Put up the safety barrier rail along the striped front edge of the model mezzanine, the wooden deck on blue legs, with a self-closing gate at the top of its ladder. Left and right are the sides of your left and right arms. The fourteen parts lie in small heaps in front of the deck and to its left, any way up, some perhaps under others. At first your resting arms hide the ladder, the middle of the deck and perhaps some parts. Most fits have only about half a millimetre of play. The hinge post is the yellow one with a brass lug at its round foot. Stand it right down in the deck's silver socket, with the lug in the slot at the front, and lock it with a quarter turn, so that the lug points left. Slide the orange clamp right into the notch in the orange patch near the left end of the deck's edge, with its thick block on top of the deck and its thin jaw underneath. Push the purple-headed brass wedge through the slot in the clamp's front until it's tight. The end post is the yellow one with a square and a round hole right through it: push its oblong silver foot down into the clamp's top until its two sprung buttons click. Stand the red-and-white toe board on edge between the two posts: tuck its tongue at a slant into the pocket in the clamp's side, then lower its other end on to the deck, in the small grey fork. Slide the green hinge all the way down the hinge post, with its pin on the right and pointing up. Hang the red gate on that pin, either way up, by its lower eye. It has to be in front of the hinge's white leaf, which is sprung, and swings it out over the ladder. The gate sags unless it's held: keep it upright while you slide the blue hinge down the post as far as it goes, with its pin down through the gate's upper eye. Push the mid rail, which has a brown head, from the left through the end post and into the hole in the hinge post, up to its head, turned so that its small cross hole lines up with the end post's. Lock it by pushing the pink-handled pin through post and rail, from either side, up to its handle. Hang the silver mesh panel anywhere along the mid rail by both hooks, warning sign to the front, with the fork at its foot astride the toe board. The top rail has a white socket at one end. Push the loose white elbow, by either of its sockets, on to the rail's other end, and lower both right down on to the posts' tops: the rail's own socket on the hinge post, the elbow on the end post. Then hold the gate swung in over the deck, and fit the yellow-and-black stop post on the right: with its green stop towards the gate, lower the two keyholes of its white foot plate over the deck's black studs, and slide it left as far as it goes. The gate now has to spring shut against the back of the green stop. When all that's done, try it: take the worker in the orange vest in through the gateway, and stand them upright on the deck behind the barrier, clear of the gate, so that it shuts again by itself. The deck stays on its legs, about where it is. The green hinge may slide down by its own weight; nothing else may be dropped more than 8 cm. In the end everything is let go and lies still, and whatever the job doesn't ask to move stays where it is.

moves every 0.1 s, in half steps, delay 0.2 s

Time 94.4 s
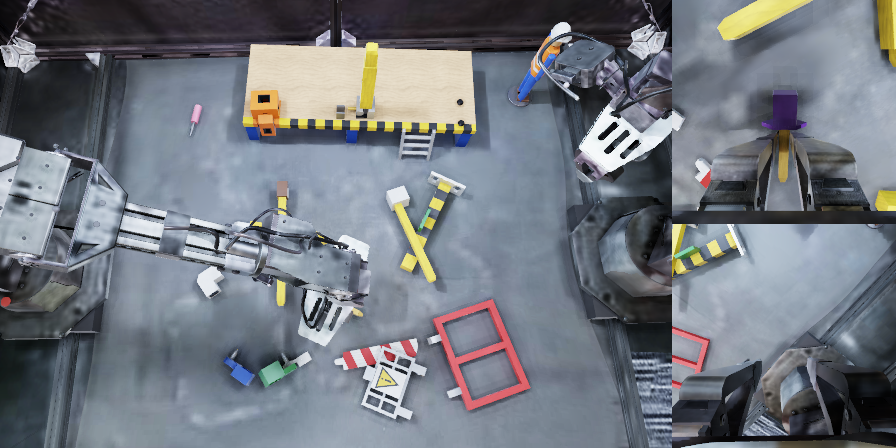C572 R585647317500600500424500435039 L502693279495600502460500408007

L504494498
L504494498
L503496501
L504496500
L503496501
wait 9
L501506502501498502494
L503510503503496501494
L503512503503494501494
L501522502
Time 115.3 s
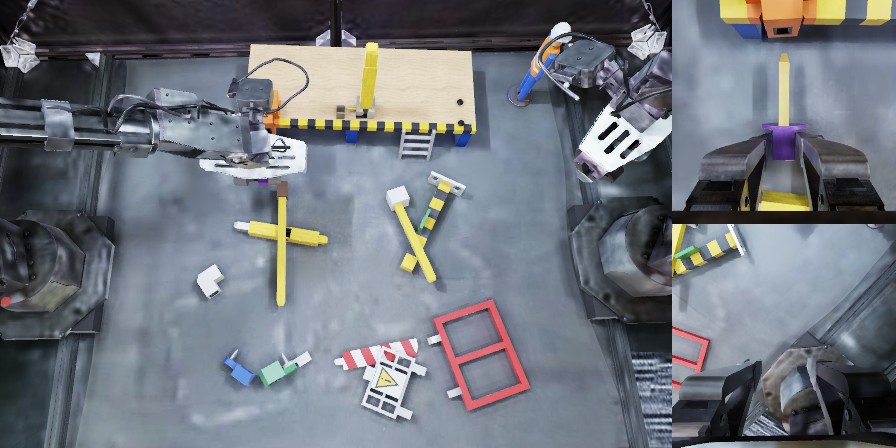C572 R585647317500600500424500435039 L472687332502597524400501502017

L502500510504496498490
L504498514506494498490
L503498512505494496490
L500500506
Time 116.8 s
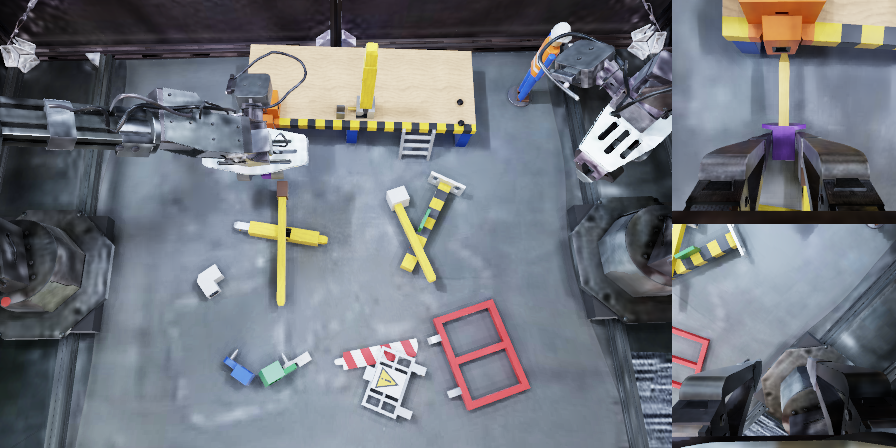C572 R585647317500600500424500435039 L473687335503596529400504499017

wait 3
L499498503
L501498502
L500498504
L500498504
L502498504
L502498504
L502498506
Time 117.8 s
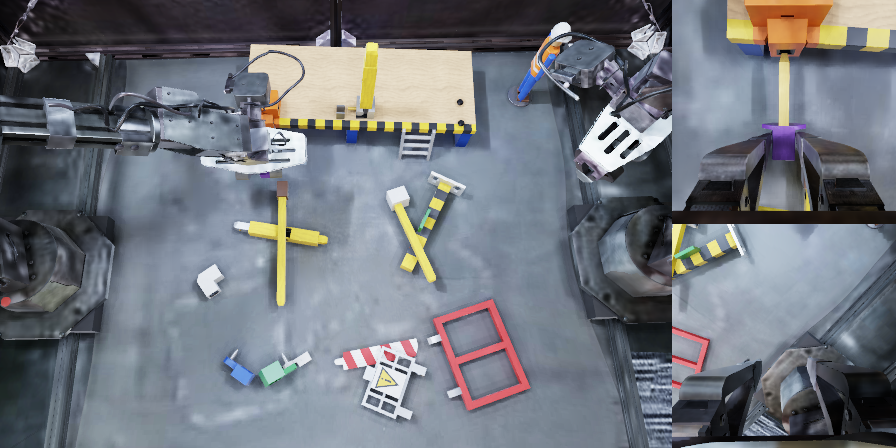C572 R585647317500600500424500435039 L472687335503596529400503498017

L503498507
L504498514
L505498517
L506498515
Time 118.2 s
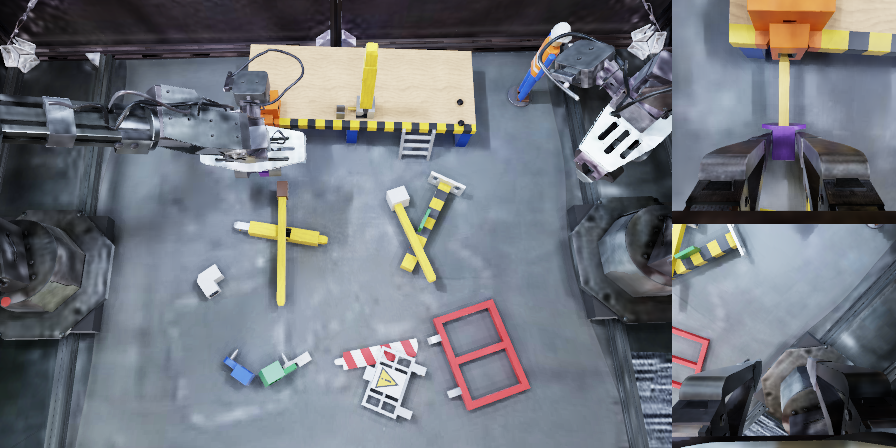C572 R585647317500600500424500435039 L472687336502596528400503498017

L507498517502500499490
L507498521
L506498524
L504500524500502500490
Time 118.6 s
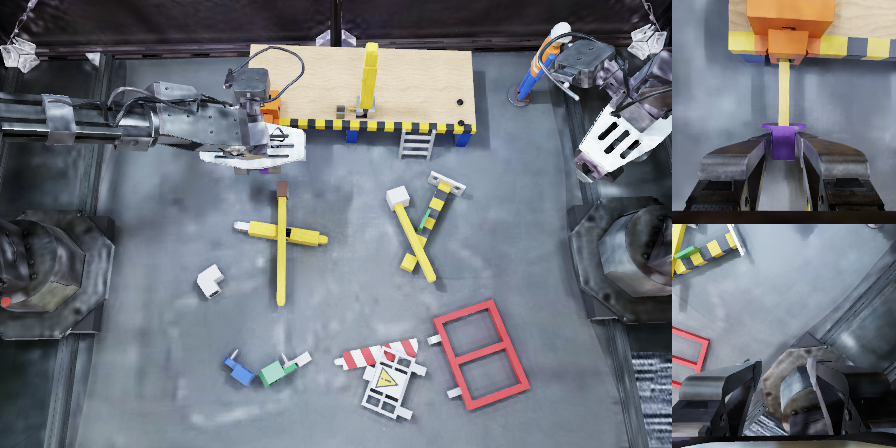C572 R585647317500600500424500435039 L472687337503596529400503499017

L504502526
L504504524
L504504524
L503504527501500502490
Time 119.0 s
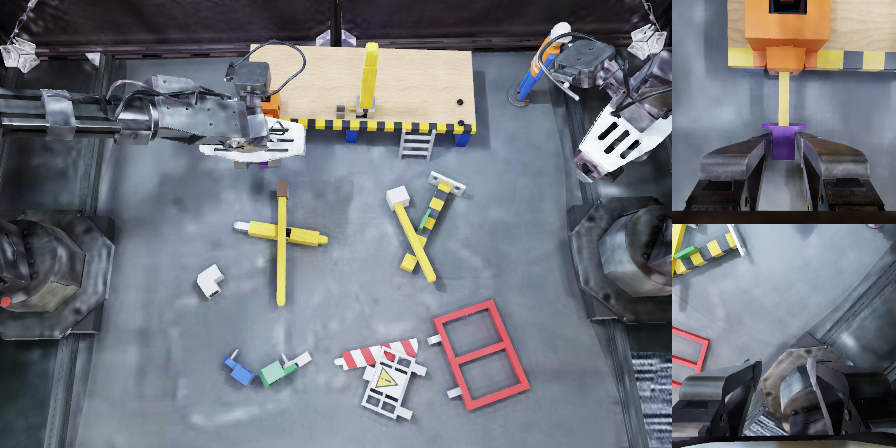C572 R585647317500600500424500435039 L472687339503596528400503501017

L503504529
L503502529
L504500531
L503500529502500499490
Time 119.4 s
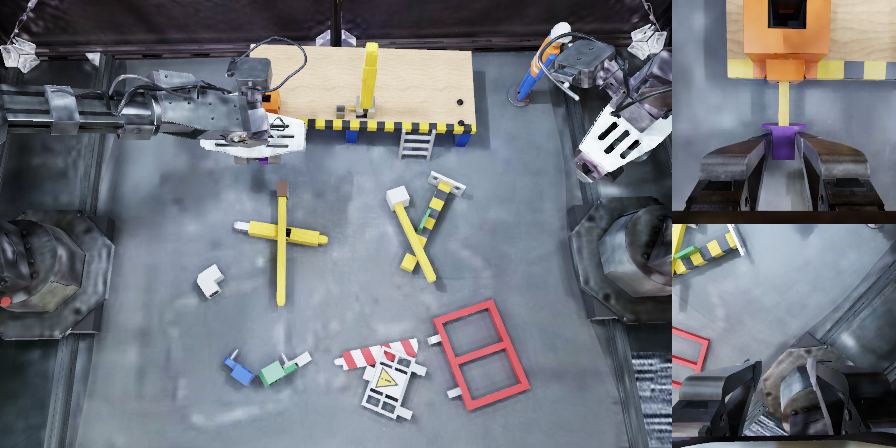C572 R585647317500600500424500435039 L472687341503596528400502502017

L502500532
L503500533
L502500532
L503500527
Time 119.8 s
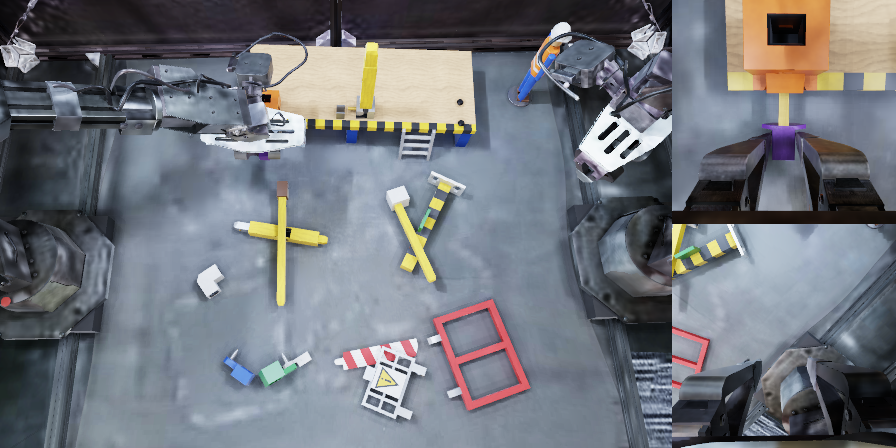C572 R585647317500600500424500435039 L472687343503596528400502503017

L500500500500500500490
L500500500
hold
hold
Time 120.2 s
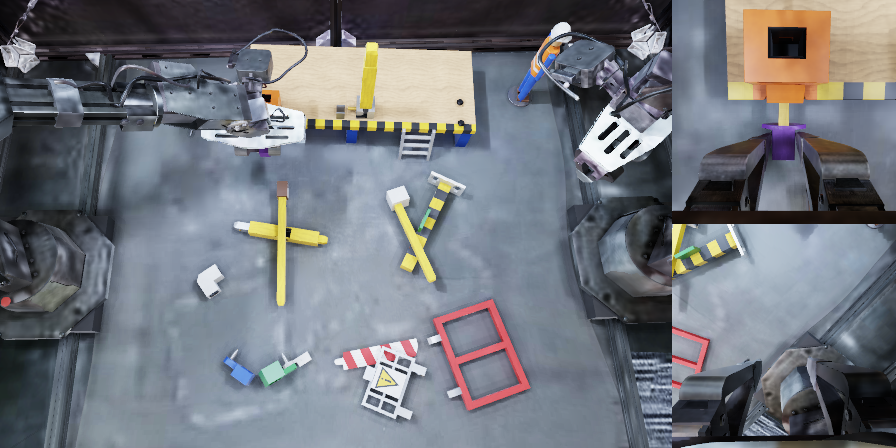C572 R585647317500600500424500435039 L472687345503596528400503503017

L501500502500500500524
L501500502500500500524
L500500500500500500519
hold
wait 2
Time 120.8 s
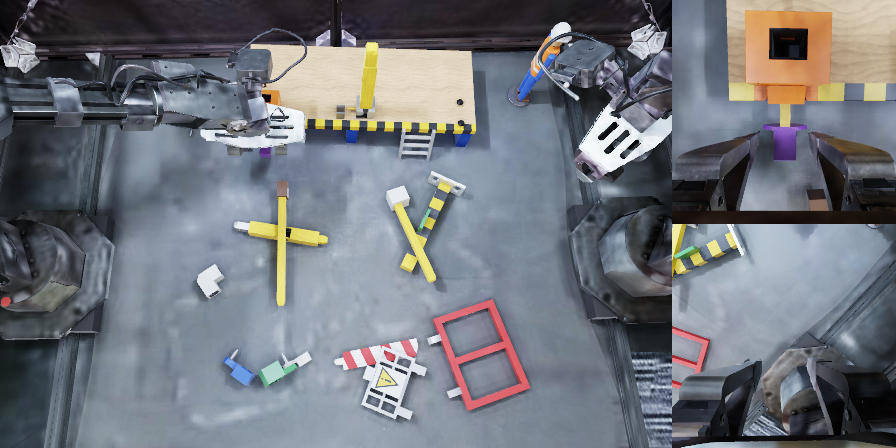C572 R585647317500600500424500435039 L472687345503596528400503503039

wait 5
L502500488
L500500480
L500500474
L502498480
L505498481
L501498482
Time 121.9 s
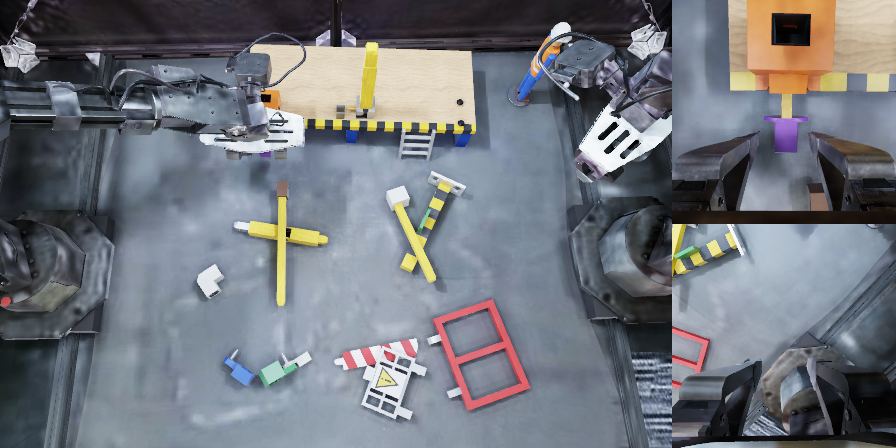C572 R585647317500600500424500435039 L472687343503596528400502503039

L502500478
L502500478
L502500480
L502498484
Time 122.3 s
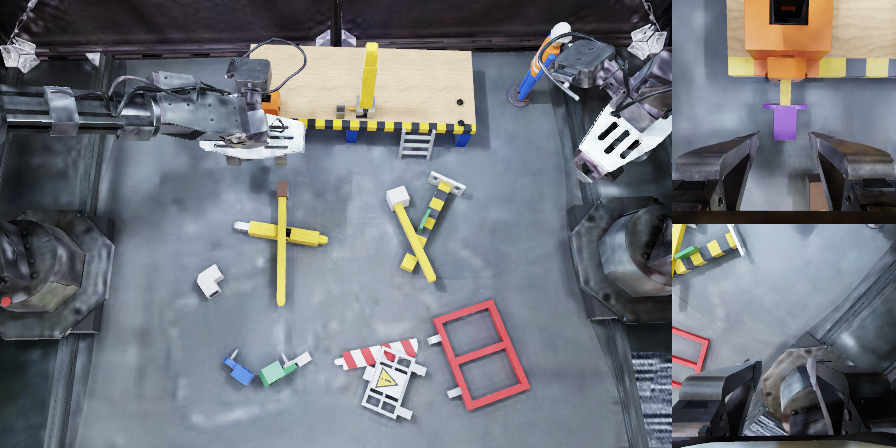C572 R585647317500600500424500435039 L472687340503596528400502503039

L501498491
L500498494500500500466
L502498495500500500466
L500500496500500500479
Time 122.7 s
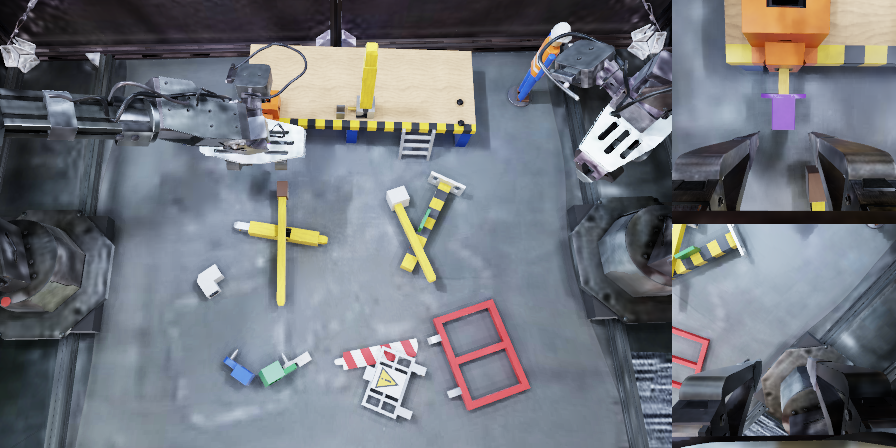C572 R585647317500600500424500435039 L472687339503596528400502503033

L502498495
L502500495
hold
hold
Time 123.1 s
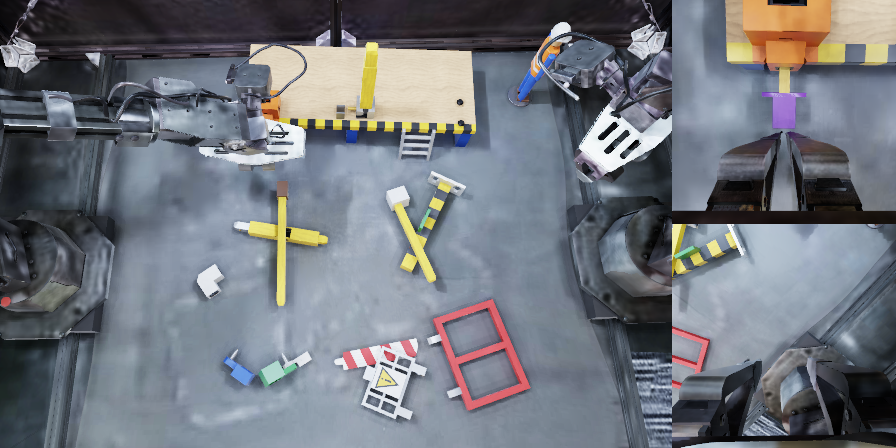C572 R585647317500600500424500435039 L472687338503596528400502503002

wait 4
L502498504
L502496510
L501496513
L502496516
L504494520
L505492522
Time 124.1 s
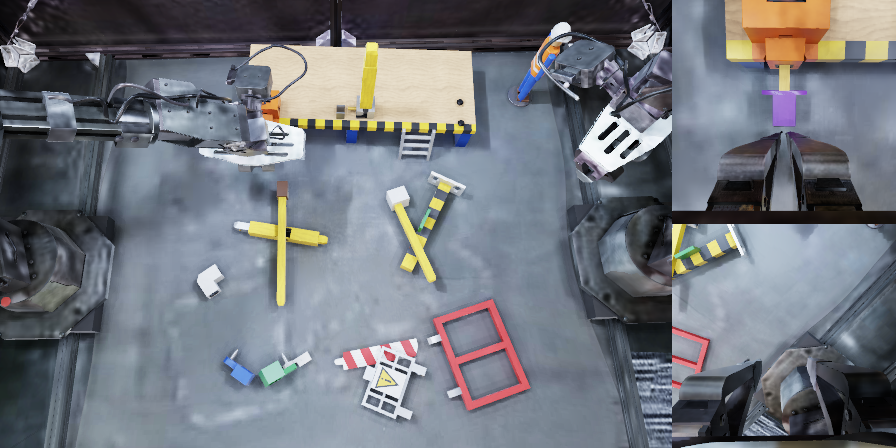C572 R585647317500600500424500435039 L472687338503596528400502503002

L505494522
L507494521
L507494523
L507494523
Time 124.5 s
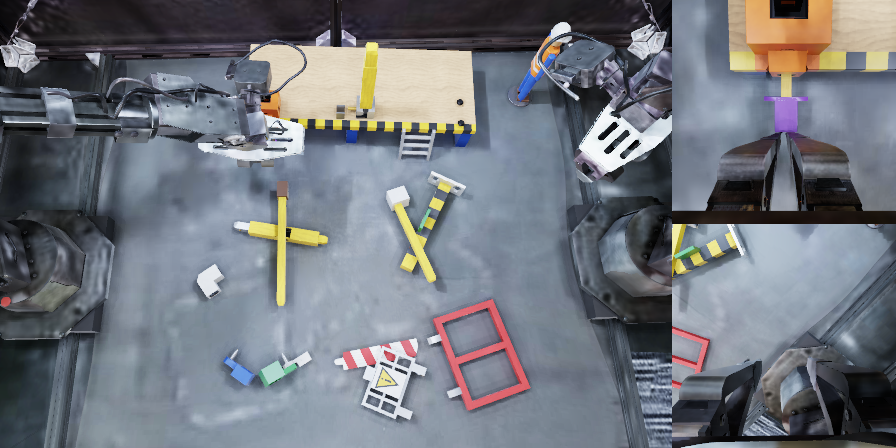C572 R585647317500600500424500435039 L471687340503596528400502503002

L506496519
L506498515
L504500514
L504500514
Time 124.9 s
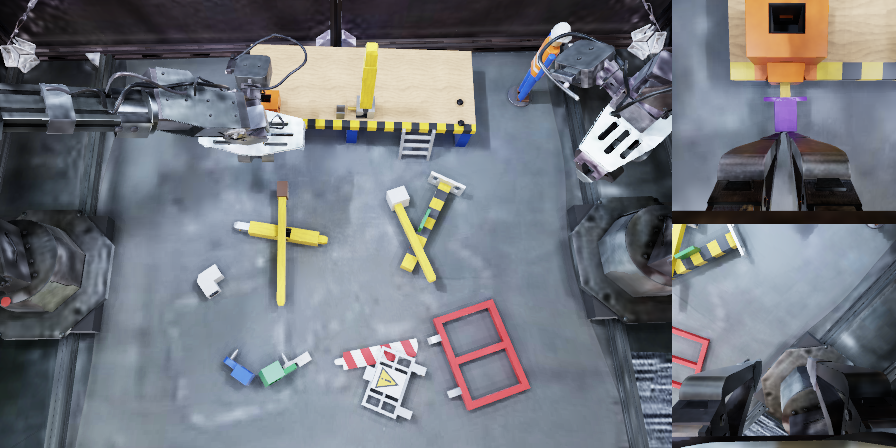C572 R585647317500600500424500435039 L472686341503596528400502503002

L504500514
L504500514
L504500514
L501502513
L500500500
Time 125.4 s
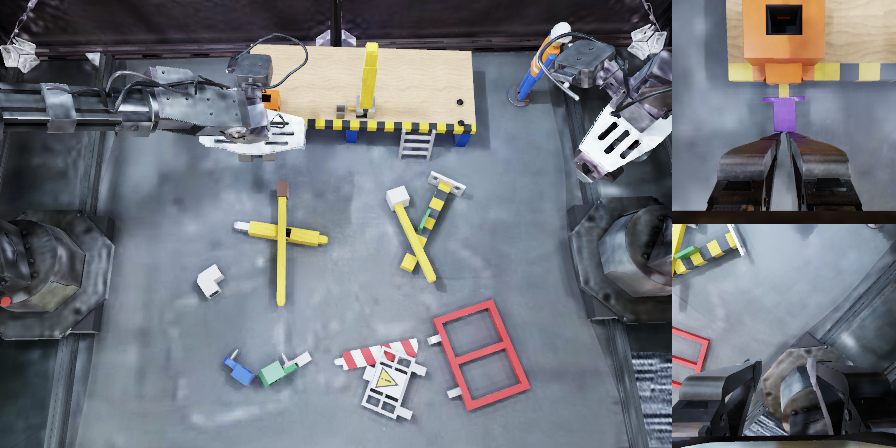C572 R585647317500600500424500435039 L472686341503596528400502504002

L500500500
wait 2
R473492503499490498507 L496484486
R448484504497482497507 L492470471
R425480501497476497505 L482458466498500501500
R417480498498474496500 L475458467
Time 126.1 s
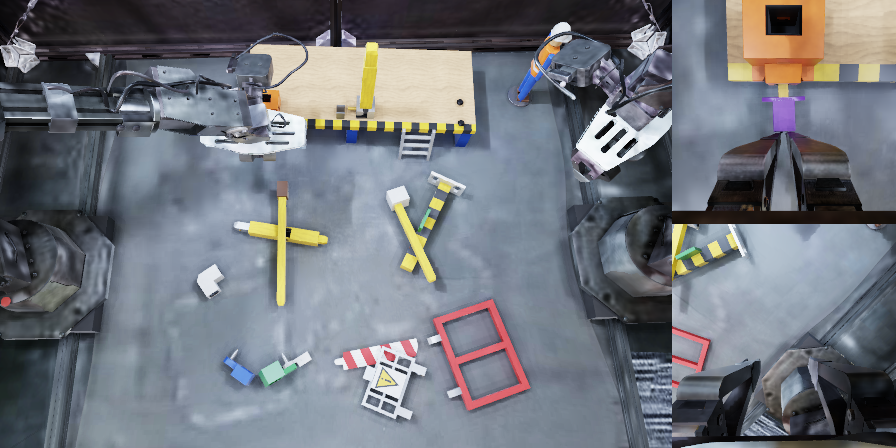C572 R583647318501600499425500434043 L472685341503596528400502502002

R413482495497472497500 L468462470494498502500
R442486496497480499500 L475478476
R442490492499482498500 L466472475494498502500
R432492487499480498500 L452462474493498503500
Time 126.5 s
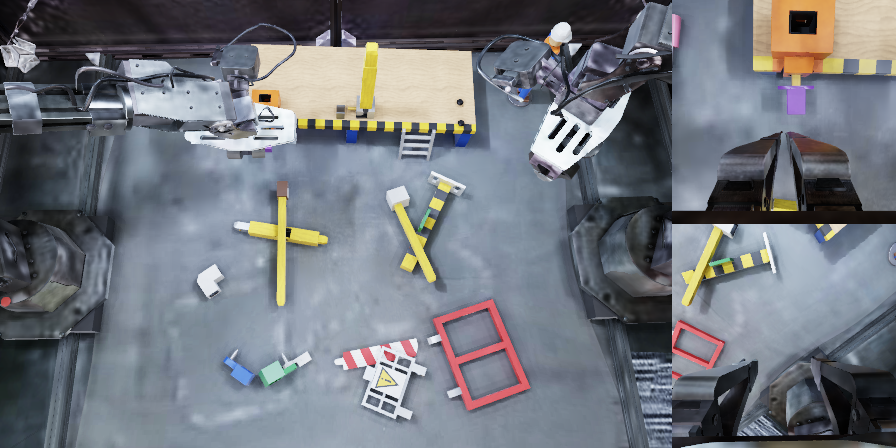C572 R570644318504600498436501424045 L469677339502596527400502500002

R417492483497474497500 L442452474491496504500
R438492487497480499500 L453466481493496503500
R438498482497482499500 L451470477491496504500
R432502476499480498500 L444466469491496504500
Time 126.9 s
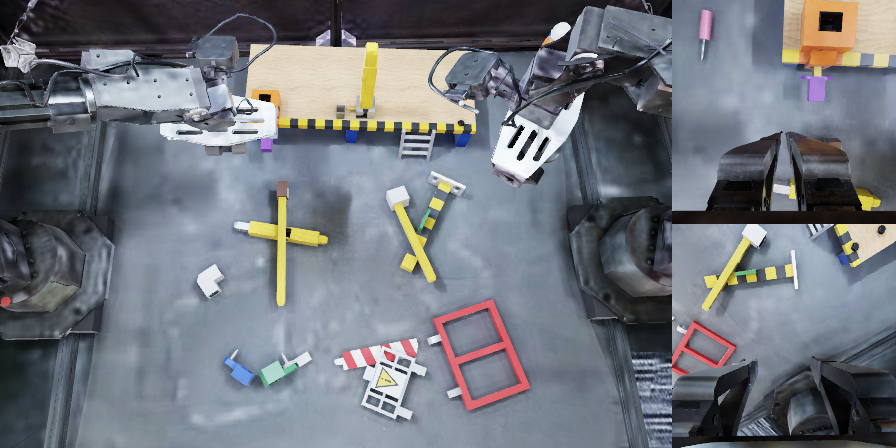C572 R559644316507600496445501417045 L462670336501597525400502498002

R422504469499476498500 L434460467489496505500
R442500474498480501500 L449472471491498504500
R445502471497482499500 L450476469490498502500
R439506467497480499500 L443474463488498503500
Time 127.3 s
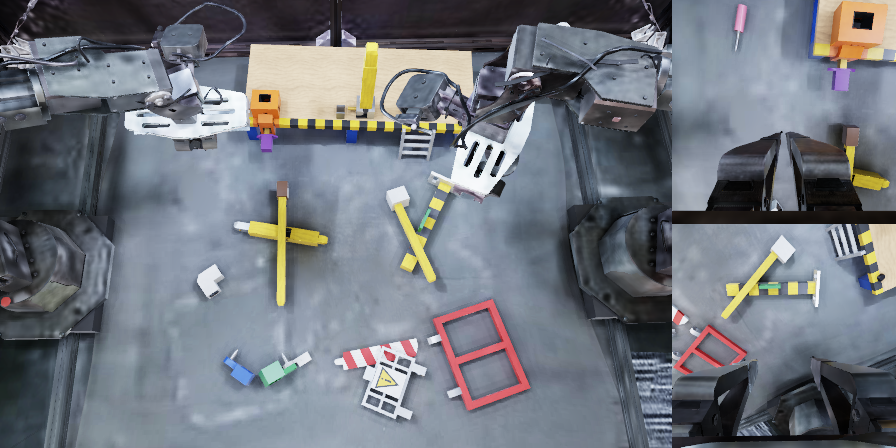C572 R547646312510599496454501411045 L453663333500598521400501495002

R428510458497476499500 L435468458486498504500
R447504466498482501500 L449480467488500503500
R450506464500484500500 L450482464488500503500
R446512460500482500500 L445482456486500504500
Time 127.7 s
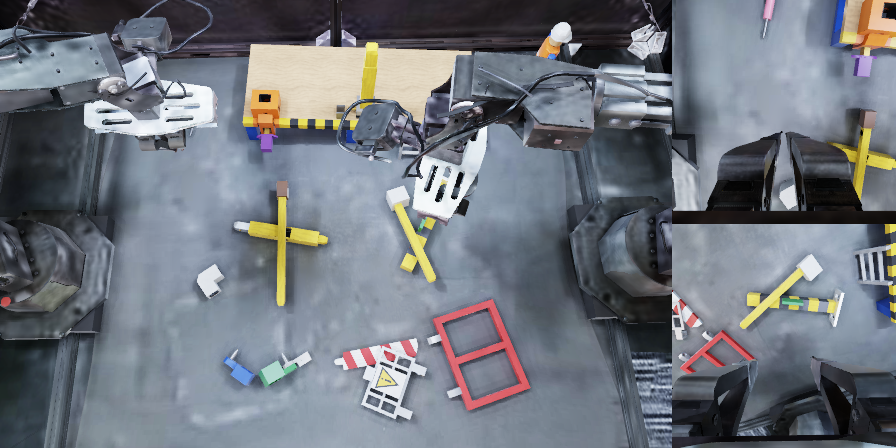C572 R537649307514599496464501407045 L445656329500599516400501493002

R438518450498478501500 L435478449486500502500
R453510461498482501500 L451488460488502503500
R457510459498482501500 L458492461488502503500
R454514452498482501500 L459494459486502504500
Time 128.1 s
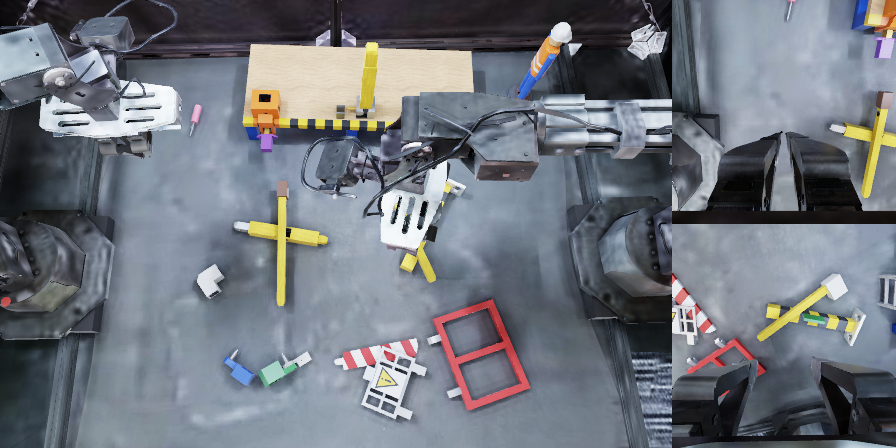C572 R528654300517599497474501404045 L436651323501599511400501493002

R448520442498478501500 L453492455486502502500
R460510452498482501500 L464498465488502503500
R465512452498484501500 L470500469490504502500
R463516448498484501500 L472502468490504502500
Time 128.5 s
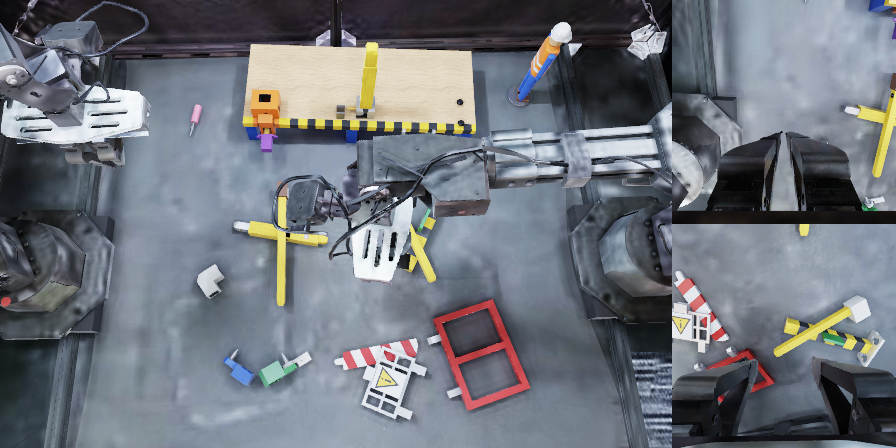C572 R520659293519598498483501401045 L429647318502600506400502493002

R458524440498480501500 L468502466488504503500
R468512448498482501500 L477506471491504504500
R472514449499484503500 L488510481493502505500
R471518445496484502500 L495512487493502505500
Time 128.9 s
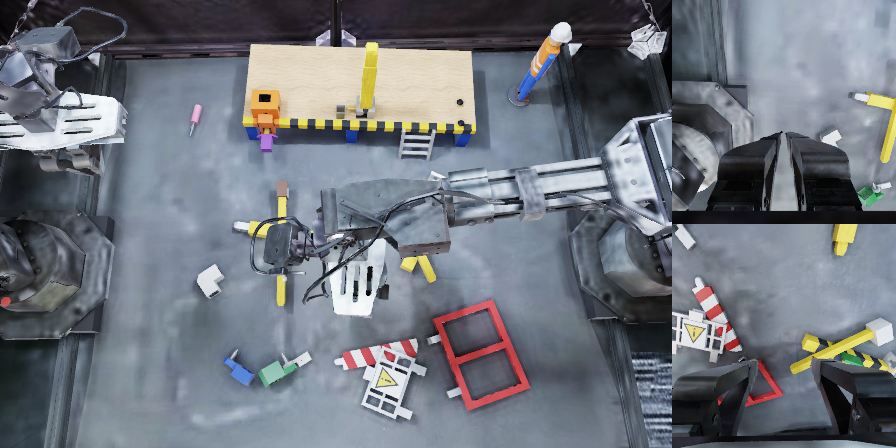C572 R514666285522598499492501400045 L424645314503600503400503494002

R469526435496480502500 L498512490493502505500
R476512447497484503500 L498514490495502504500
R480514446499484503500 L498514490495502504500
R479520444498484501500 L499510492495502504500
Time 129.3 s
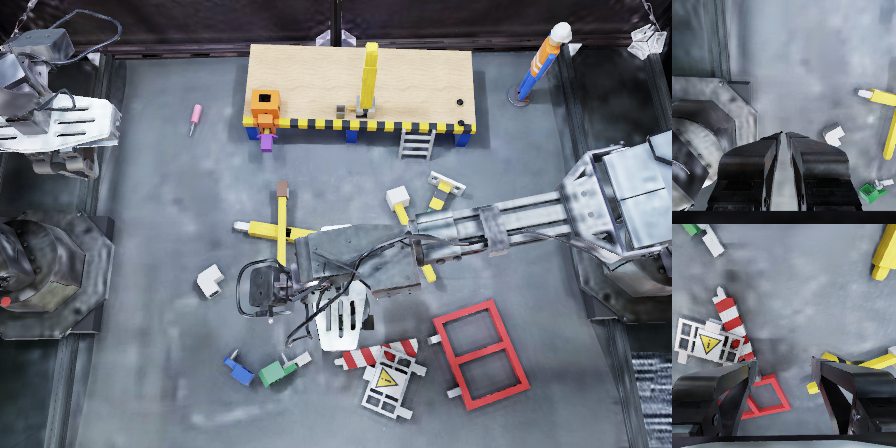C572 R510673276524597500501500400045 L423645313503600502400503494002

R479528435498482501500 L502506495
R485512448497484503500 L501504497
R489508453497486503500
R489508459497490503500
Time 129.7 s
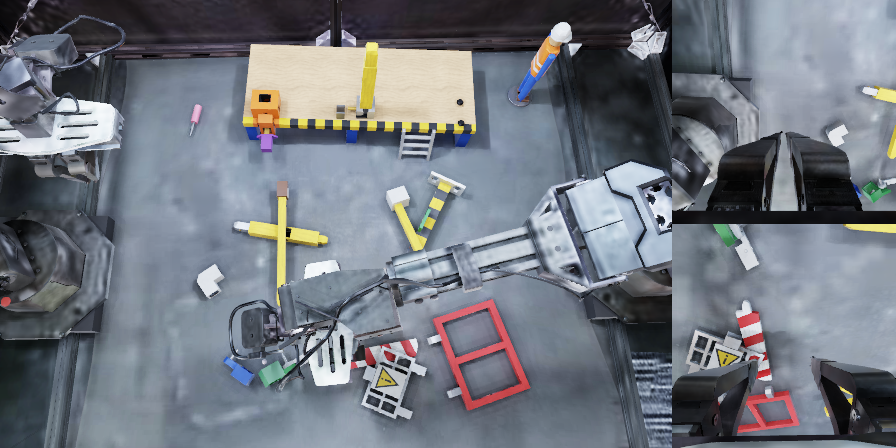C572 R507680268527596503510500401045 L423646313501600500400501494002

R490510461497490503500
R493504462497490503500
R493492473498492505500
R495490483496494506500
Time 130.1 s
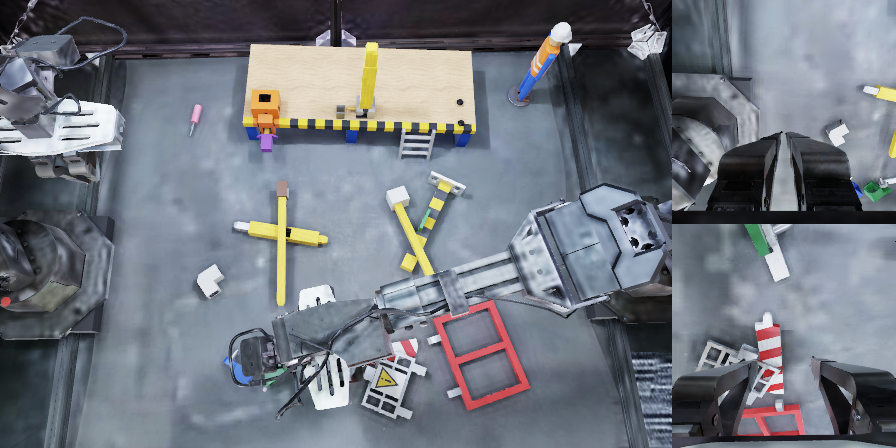C572 R506686262528596504515499401045 L423646312501600500400501495002

R495492489496496506500
R499494492498498505500
R504498494
R503498492
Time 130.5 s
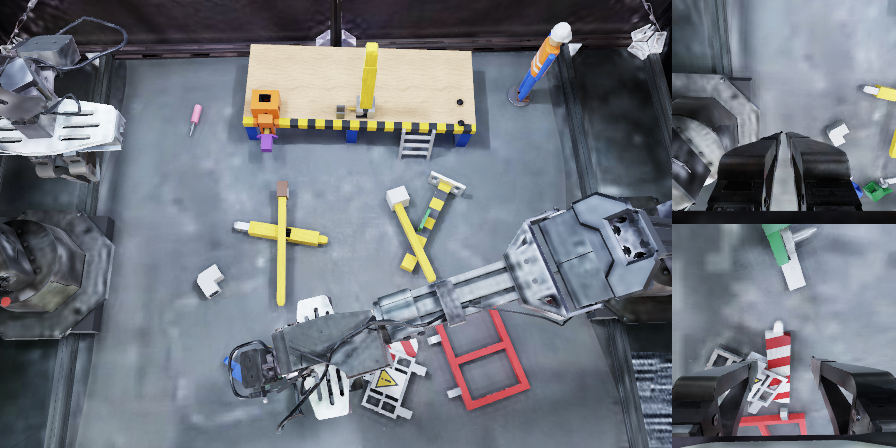C572 R506689260527596504518499402045 L423646312501600500400501495002

R503496492
R503496492
R503490492
R502486490
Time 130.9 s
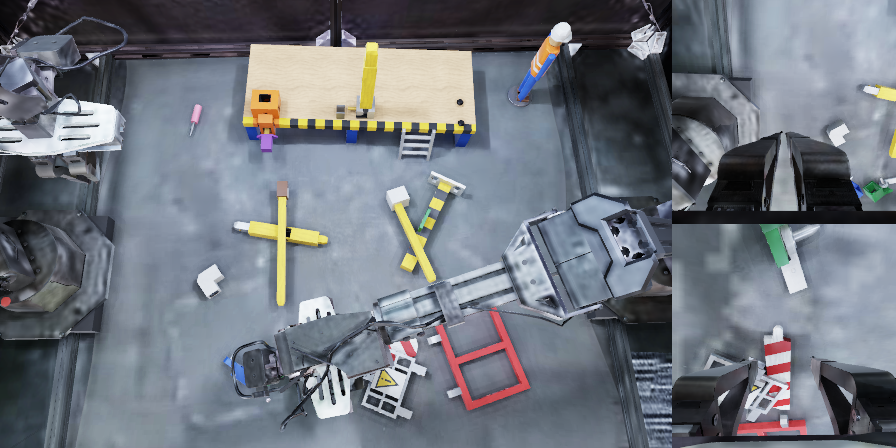C572 R506691260527596504517499402045 L423646312501600500400501495002

R501482493
R501480493
R501480493
R500480494
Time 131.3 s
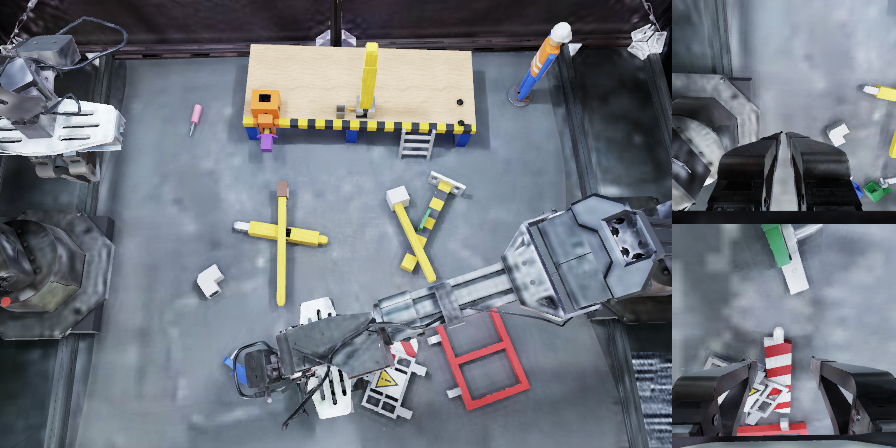C572 R507692260527596504518499402045 L423646312501600500400501495002

R498480494
R498480494
R497482497
R497486499
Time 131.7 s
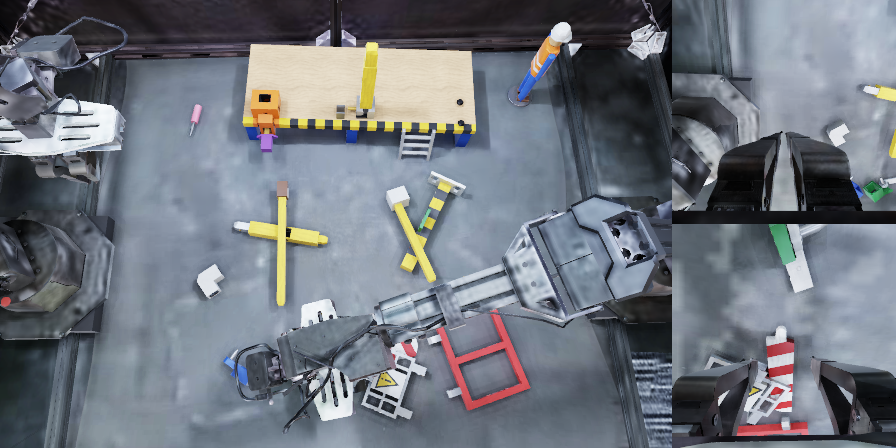C572 R507692259527596504518499402045 L423646312501600500400501495002

R500492500
hold
hold
hold
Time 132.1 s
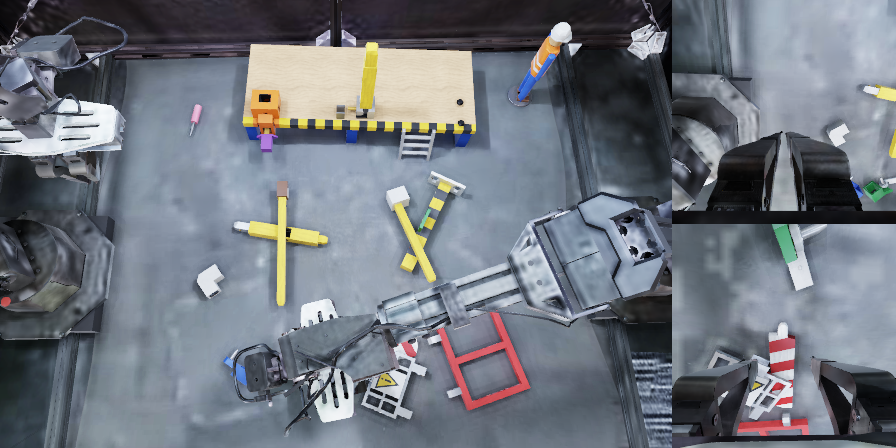C572 R507690259526596504518499402045 L423646312501600500400501495002

hold
R500506500
R502512499
R504516500
R504516500
R504516498
R502516499
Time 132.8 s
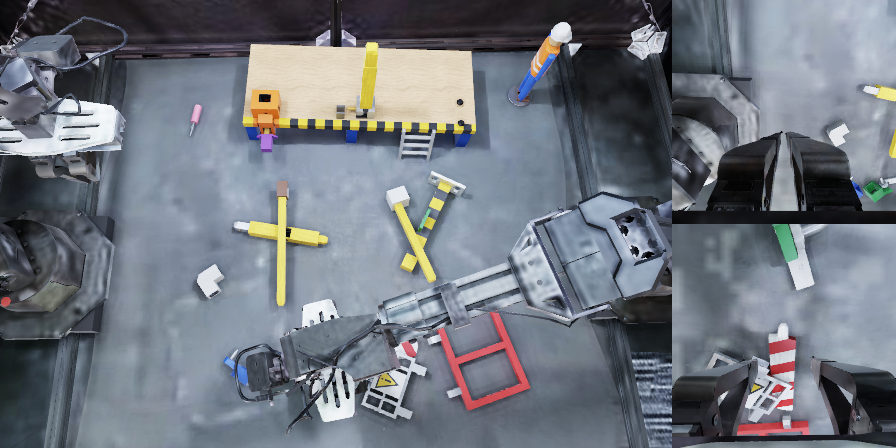C572 R507692259526596503518499402045 L423646312501600500400501495002

R504518500
R504516498
R504516498
R506520498
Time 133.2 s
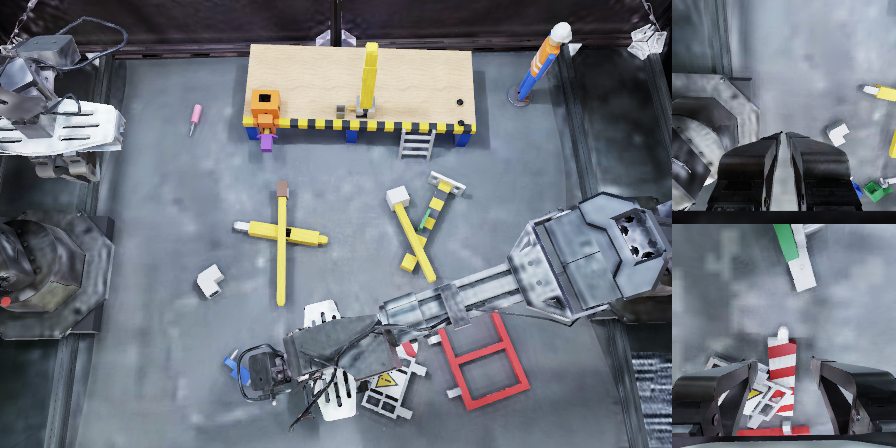C572 R508694259526597503518499402045 L423646312501600500400501495002

R506522500
R504518500
R504514500
R504510500
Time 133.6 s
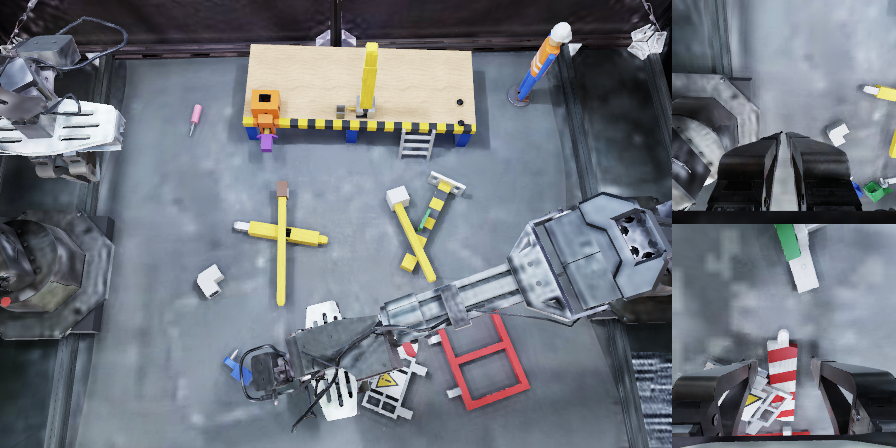C572 R508696259525597503518499402045 L423646312501600500400501495002

R502510499
R502508499
R502508499
R502508499
R502508499
R502506499
R503506501
R503506501
R503506501
R503506501
hold
